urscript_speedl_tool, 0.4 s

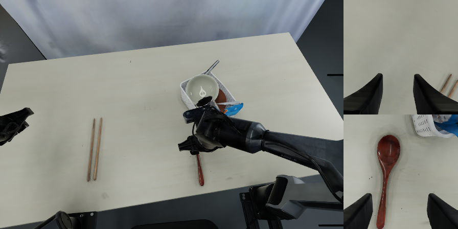R 106 600 205, 9 98 16, 97 -12 21, 55. L -450 534 235, -17 87 46, 78 -17 61, 30. Camera 718, 0 89 46, 100 0 0

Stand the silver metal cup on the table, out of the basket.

speedl(in_tool([0.188, 0.085, -0.061, 0.27, 0.07, -0.68]), a=5) # right
rq_move(53) # right
speedl(in_tool([0.000, 0.000, 0.000, 0.00, 0.00, 0.00]), a=5) # left
rq_move(178) # left
